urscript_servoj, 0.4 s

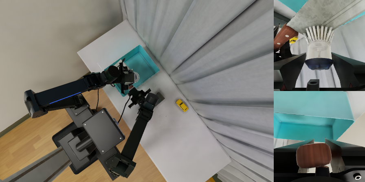R joints 29 121 87 -29 -41 -57, 366 89 175, -1 72 -69, -99 -9 -7, 22. L joints -9 83 57 -17 10 25, 399 163 261, 70 -26 -67, 51 84 20, 56. Camera 341 27 1003, 5 7 -100, 83 -56 0
servoj([0.5054, 2.1192, 1.5216, -0.5088, -0.7173, -0.9896]) # right
rq_move(190) # right
servoj([-0.1575, 1.4481, 0.9889, -0.2978, 0.1786, 0.4284]) # left
rq_move(87) # left

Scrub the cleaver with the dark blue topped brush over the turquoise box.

servoj([0.5050, 2.1176, 1.5167, -0.5033, -0.7322, -0.9920]) # right
rq_move(223) # right
servoj([-0.0627, 1.3762, 0.8848, -0.2271, 0.1741, 0.3461]) # left
rq_move(209) # left
